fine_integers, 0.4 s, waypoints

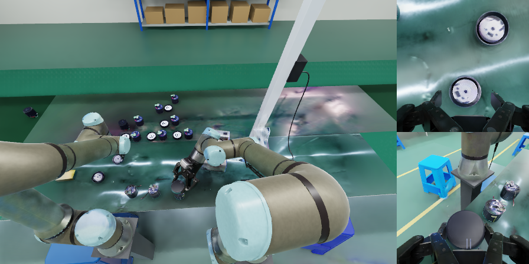R 205 36 109, -51 49 -71, 70 72 0, 66. L 395 425 47, -1 0 -100, 18 98 0, 87. Camera -120 -63 926, 63 2 -77, 4 -100 1
20462,3639,10880,-8975,-22148,-3687,6582,39512,42460,4659,-2776,-31213,-42,8742

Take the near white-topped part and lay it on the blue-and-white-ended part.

20509,3633,9309,-8982,-22135,-3699,4819,39626,42439,2996,-2783,-31228,-66,8740
